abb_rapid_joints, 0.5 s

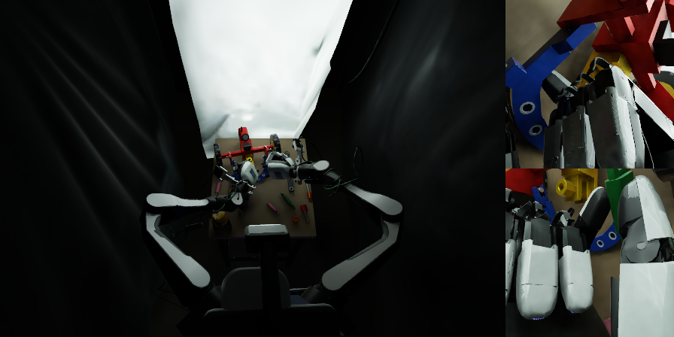R joints -25 -69 78 -91 38 -69, 547 -69 107, 51 2 -86, 16 -98 7, 11, tips 49 86 58, 51 50 63, 27 74 -2, 39 71 -18, 48 69 -36. L joints 33 -81 61 108 41 -2, 503 102 18, 28 18 -94, 81 -58 13, 26, tips 33 -105 64, 36 -43 72, 25 -74 9, 40 -72 -4, 57 -69 -15. Camera -100 38 1163, 49 -1 -87, 1 -100 1
T_ROB_R: MoveAbsJ [-25.1,-69.0,78.1,-91.0,37.6,-68.6], vmax, fine, tool0;
T_ROB_R: g_MoveTo 11.0;
T_ROB_R: Set_thumb [48.5,86.2,58.2];
T_ROB_R: Set_index [50.9,50.2,63.4];
T_ROB_R: Set_middle [27.2,73.7,-2.4];
T_ROB_R: Set_ring [39.1,71.2,-17.9];
T_ROB_R: Set_little [47.9,68.8,-36.2];
T_ROB_L: MoveAbsJ [33.3,-81.2,61.4,108.2,41.2,-1.6], vmax, fine, tool0;
T_ROB_L: g_MoveTo 26.1;
T_ROB_L: Set_thumb [32.9,-104.9,64.4];
T_ROB_L: Set_index [36.0,-43.4,71.7];
T_ROB_L: Set_middle [25.2,-74.0,8.7];
T_ROB_L: Set_ring [40.4,-72.3,-4.4];
T_ROB_L: Set_little [57.0,-69.2,-15.4];

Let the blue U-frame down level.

T_ROB_R: g_MoveTo 0.0;
T_ROB_R: Set_thumb [48.6,86.4,58.2];
T_ROB_R: Set_index [50.9,49.9,63.5];
T_ROB_R: Set_little [47.8,68.7,-36.2];
T_ROB_L: MoveAbsJ [32.2,-81.3,61.7,105.7,40.4,-0.3], vmax, fine, tool0;
T_ROB_L: g_MoveTo 0.0;
T_ROB_L: Set_thumb [33.1,-101.6,63.9];
T_ROB_L: Set_index [36.0,-44.9,71.3];
